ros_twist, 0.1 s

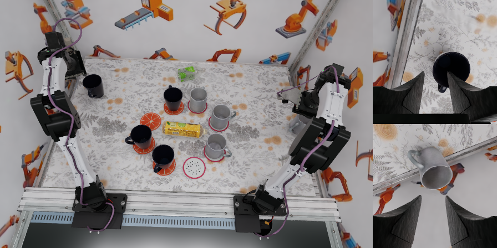R 345 -515 171, 26 -4 -96, 92 -29 26, 42. L 526 469 147, 59 13 -80, 31 -95 7, 42. Camera -168 -2 953, 49 -2 -87, 2 -100 3

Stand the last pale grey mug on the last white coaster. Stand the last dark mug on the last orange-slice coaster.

right_twist: {linear: {x: 0.013, y: -0.035, z: -0.078}, angular: {x: 0.05, y: 0.18, z: -0.04}}
right_gripper: {position: 0.042}
left_twist: {linear: {x: 0.001, y: 0.002, z: -0.003}, angular: {x: 0.00, y: 0.00, z: 0.00}}
left_gripper: {position: 0.042}
